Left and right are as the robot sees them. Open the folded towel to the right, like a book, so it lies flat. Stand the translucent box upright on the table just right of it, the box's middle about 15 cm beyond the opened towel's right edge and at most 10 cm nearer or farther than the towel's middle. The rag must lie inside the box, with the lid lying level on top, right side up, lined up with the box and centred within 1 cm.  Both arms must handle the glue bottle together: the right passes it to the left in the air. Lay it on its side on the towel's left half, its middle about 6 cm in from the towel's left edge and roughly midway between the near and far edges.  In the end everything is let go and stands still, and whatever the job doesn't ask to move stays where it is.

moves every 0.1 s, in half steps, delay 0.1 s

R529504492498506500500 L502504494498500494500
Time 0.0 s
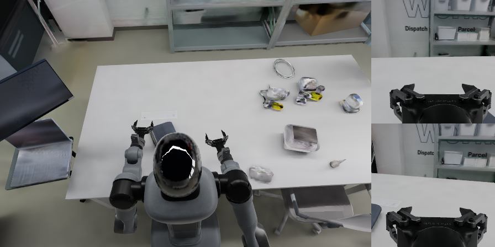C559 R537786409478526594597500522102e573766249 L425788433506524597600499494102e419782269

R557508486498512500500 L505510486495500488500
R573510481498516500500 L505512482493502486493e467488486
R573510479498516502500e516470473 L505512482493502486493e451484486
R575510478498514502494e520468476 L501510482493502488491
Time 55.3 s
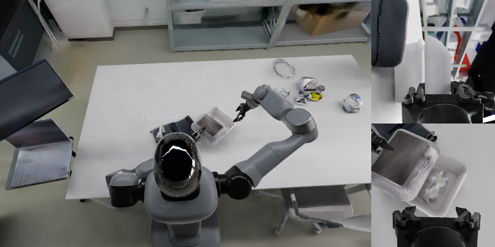C559 R575786434467594510531501595087e613674349 L528799419571500570501400499050e398775320

R504498500 L506504506
hold
R502502498
hold
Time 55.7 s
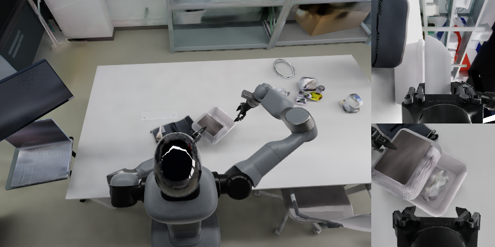C559 R575786434468594509529501596087e612674350 L529799420571500570501400499050e400775321

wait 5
R523510514498508506460 L509504513500504500490
R546520529497516512460 L518508529
R547530545495524516460 L517510539500504500490
R534532552493528519462 L516512533
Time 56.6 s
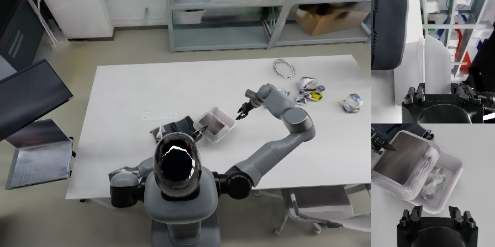C559 R580788437463592509536505593052e612678352 L532800423573500568501400499050e402775323

R508536558491530519474 L510514525
R490538561491532521486 L509512515
R480540560491532521500 L503508508500502500517
R482540557491532521500 L500502504500502500517
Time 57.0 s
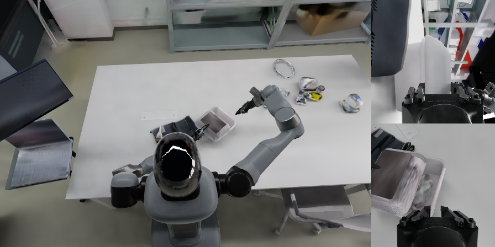C559 R580795449451586513553517583021e608689360 L535803427574500567501400499050e406776326

R480540558491530521500 L498498504500500500516
R482540557491530521500 L496502502500498500506
R481548543493526517500 L476502480
R482554529495520512500 L459502455
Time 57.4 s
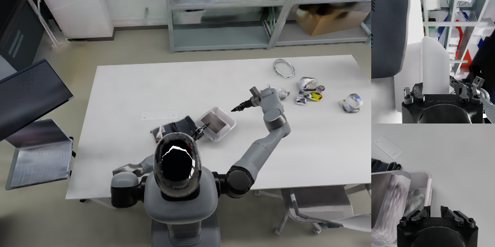C559 R576803459442579519565531569021e602702367 L535802427574500567501400499066e405775326

R480550505498512506500 L450504442
R479544489 L456498441
R483520487e498496502 L469480458
R490506495e491494509 L482468475e474494472
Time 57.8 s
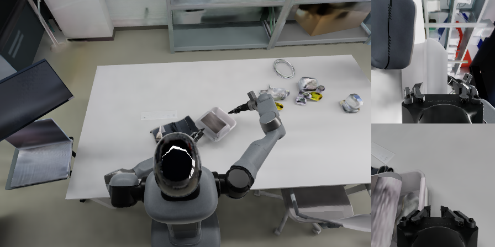C559 R572812460440577522569535563021e600709368 L525803417574501568502400499066e397774320

L510468503e503504492
R498496504 L526484520
R500496504 L532494530
R500496504 L524500528
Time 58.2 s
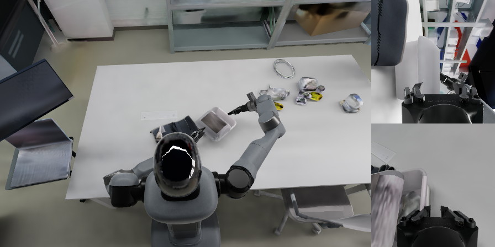C559 R572813460440577522569535563021e599708369 L528798418574500567501400499066e397774319

R498496504 L518504523
R498498502 L509504513
Re489496509 L507504512
Re489496509 L509504511
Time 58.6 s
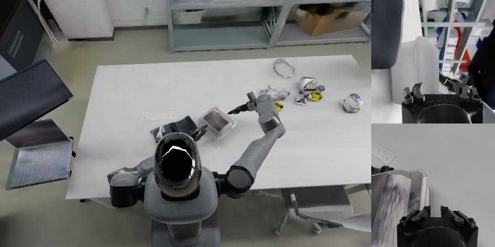C559 R571812460440577523569535563021e599708369 L531798421574500567501400499066e401775322

R504504496 L511502513
L509504513
L507504512
L509504511
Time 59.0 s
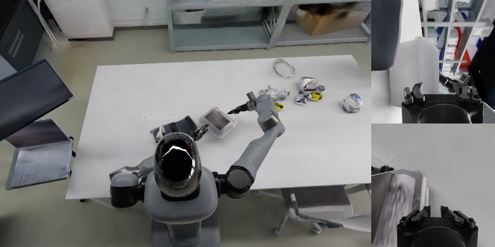C559 R571812460441577522569535564021e598707370 L534798424574500567501400499066e403776323

L507502510
Re491498509 L502502506
Re490498507 L498504502
L498504500
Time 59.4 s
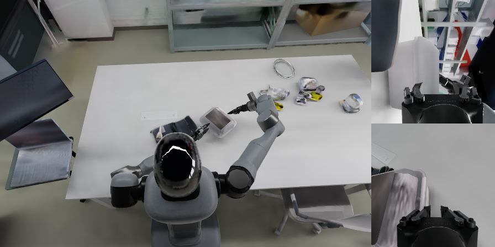C559 R572812460440577523569535563021e597707370 L535798425574500567501400499066e404776324

hold
hold
hold
hold
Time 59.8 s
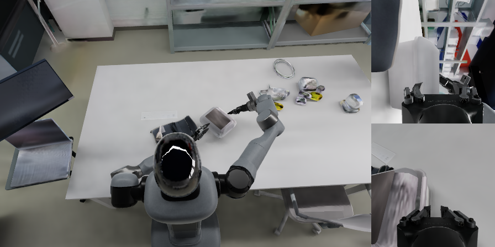C559 R572812460441577522569535563021e597706371 L535798425574500567501400499066e404776324

hold
hold
R490500497 L507500510
R482500495 L513500517
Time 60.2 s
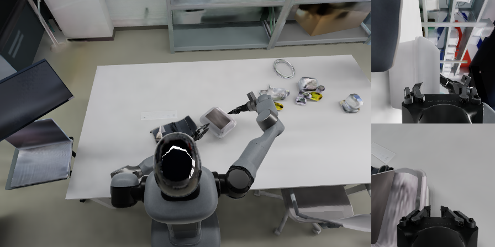C559 R571812460441577522569535564021e597706371 L535799425574500568501400499066e405776325

R488500495 L520496523
L520498523
R506500498 L511498515
R504500500 L502498506
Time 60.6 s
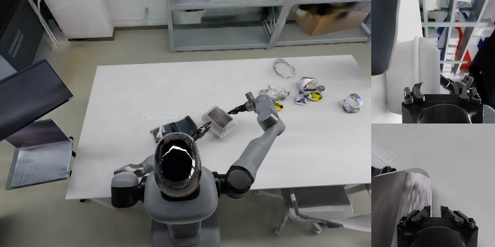C559 R569812459440577522569535564021e597705371 L538799428574500568501400499066e408776327

R517478511 L481492485
R528454522 L464486469
R528426522500502498511 L457464459500500500516
R517412511500502498510 L463440457502502498516
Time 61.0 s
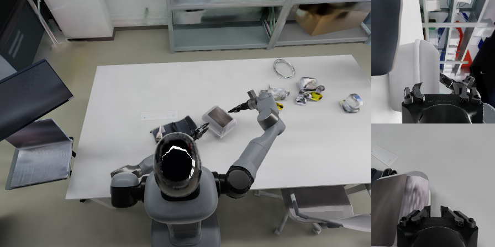C559 R572807461440577522569535563022e598702370 L533798425574502568502400500068e403775324

R514406495502500500540 L465416458504502496531
R515410483500500502540 L465416458502500498523
R509448485500500502531 L482442473502500498515e472492474
R502482494500500500512 L499470488502502498505e495502484
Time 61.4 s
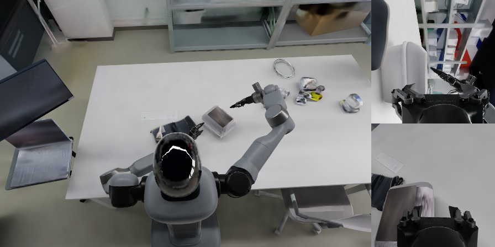C559 R575789461441577523569535563063e602691367 L525786418574501568502400499099e392771319

R498504494 L504494496
L502494500
L502494498
L502496500
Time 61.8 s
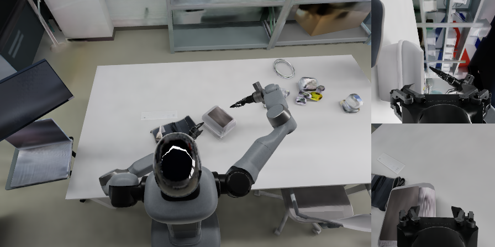C559 R575788460440577522569535563070e603690366 L525784417574501567502400499101e392772318

hold
hold
hold
hold
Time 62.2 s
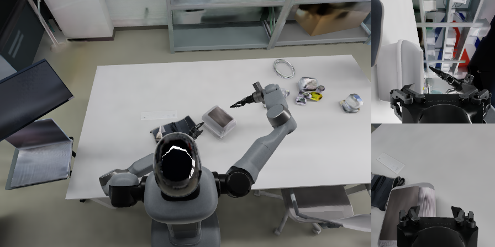C559 R575789460441577522569535563070e603690366 L525784417574500567501400499101e392772318

hold
hold
hold
hold
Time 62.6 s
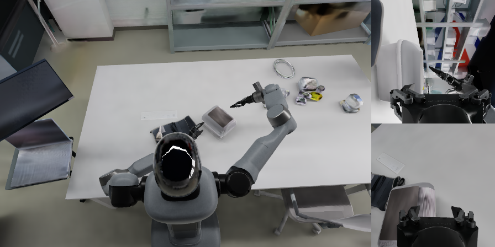C559 R575789460441577522569535563070e603690366 L525783417574500567501400499101e392772318

hold
hold
hold
hold
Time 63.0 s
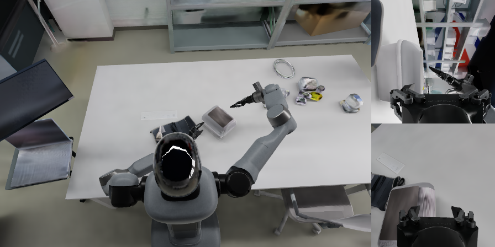C559 R575789460441577522569535563070e603690366 L525783417574500567501400499101e392772318

done
